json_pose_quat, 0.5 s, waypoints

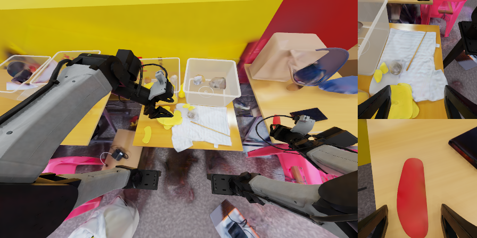R 266 -477 12, 74 -22 -64, -30 -95 -1, 66. L 267 66 182, 3 -76 -65, -100 -5 1, 66. Camera 57 10 509, 44 6 -90, 5 -100 -4
{"right": {"position": [0.266, -0.477, 0.012], "rotation": [0.061, 0.894, -0.138, 0.422], "gripper": 0.066}, "left": {"position": [0.267, 0.066, 0.182], "rotation": [0.295, 0.659, -0.623, 0.300], "gripper": 0.066}}

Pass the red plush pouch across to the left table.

{"right": {"position": [0.269, -0.474, 0.005], "rotation": [0.054, 0.899, -0.134, 0.414]}, "left": {"rotation": [0.295, 0.659, -0.624, 0.300]}}
